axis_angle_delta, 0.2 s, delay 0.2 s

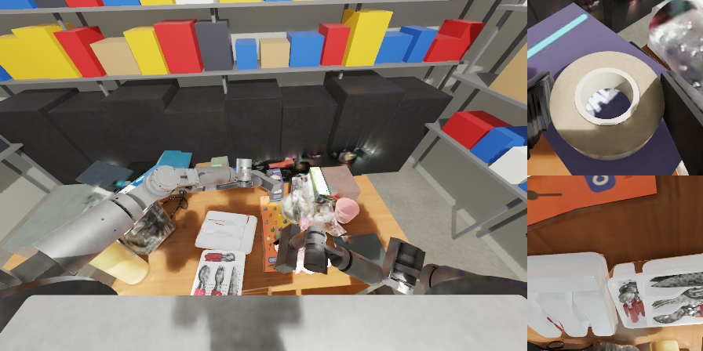R 348 -25 124, 10 43 -90, -97 23 0, 96. L 758 -44 168, 65 -48 -59, -59 -80 0, 54. Base. Camera 58 2 928, 69 2 -72, 0 -100 -2

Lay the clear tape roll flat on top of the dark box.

right position: 0.0 0.0 0.0; gripper: 9.6
left position: 0.0 0.0 0.0; rotation: 0.22 -0.27 -0.94 0.1; gripper: 5.1
base: 0.0 0.0 0.0
